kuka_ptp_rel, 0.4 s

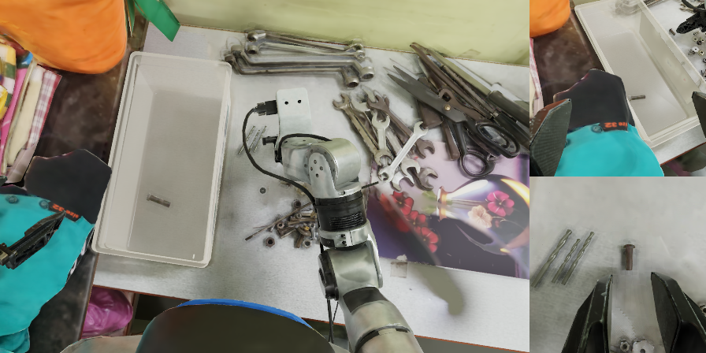R joints -52 7 2 17 35 81 -35, 358 -6 41, 48 14 -86, 26 -97 -1, 25. L joints 49 64 104 -34 -70 77 -55, 158 279 263, 74 -33 -59, -37 -93 5, 82. Camera 98 -2 722, 26 4 -96, 14 -99 0

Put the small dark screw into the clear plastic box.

R: PTP_REL {A1 -0.52, A2 -0.81, A3 2.87, A4 6.11, A5 -1.78, A6 -6.26, A7 3.69}
R: GRIP(26.1)
